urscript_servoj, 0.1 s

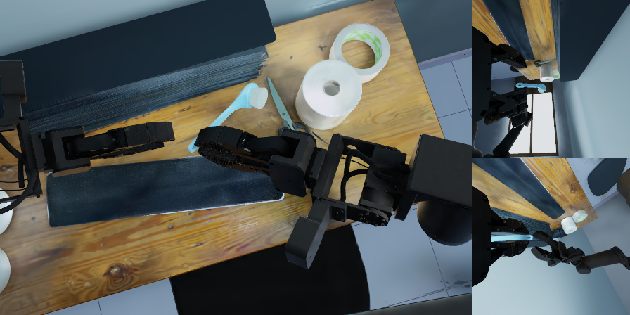R joints -19 -54 74 -134 41 22 5, 311 58 220, 52 80 -32, 43 8 90, 15. L joints -19 50 -20 -91 105 78 -14, 341 118 216, -2 -93 -36, -13 -36 93, 60. Camera 178 52 875, 15 -4 -99, -28 -96 0
servoj([-0.3288, -0.9402, 1.2853, -2.3399, 0.7171, 0.3848, 0.0900]) # right
rq_move(218) # right
servoj([-0.3352, 0.8652, -0.3459, -1.5832, 1.8308, 1.3632, -0.2379]) # left
rq_move(111) # left

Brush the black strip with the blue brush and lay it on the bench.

servoj([-0.3291, -0.9844, 1.3100, -2.2821, 0.8044, 0.2689, -0.0535]) # right
rq_move(255) # right
servoj([-0.3973, 0.8639, -0.4601, -1.5238, 1.8084, 1.3335, -0.4023]) # left
rq_move(134) # left
